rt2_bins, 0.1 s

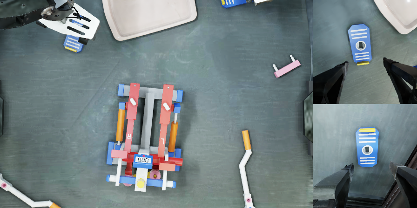R 314 -216 71, 1 -1 -100, 97 25 0, 58. L 201 187 78, 5 -4 -100, -39 -92 2, 58. Camera 3 6 871, 3 -2 -100, 0 -100 2

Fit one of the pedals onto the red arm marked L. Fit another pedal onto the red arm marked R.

0 128 128 128 128 128 128 0 129 128 127 128 130 130 1
